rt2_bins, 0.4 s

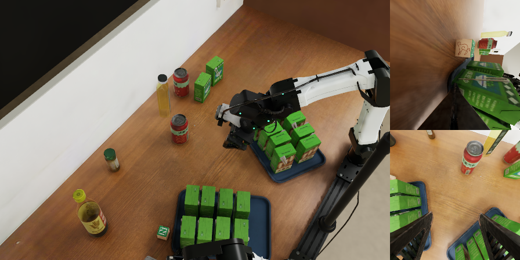R 359 -1 173, 50 15 -85, 32 -95 2, 79. L 301 339 19, 46 -76 -46, 23 -40 89, 0. Camera 78 580 1101, 33 -47 -82, -82 -58 0

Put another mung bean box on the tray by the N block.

0 194 72 125 129 127 109 41 128 128 128 128 128 128 255
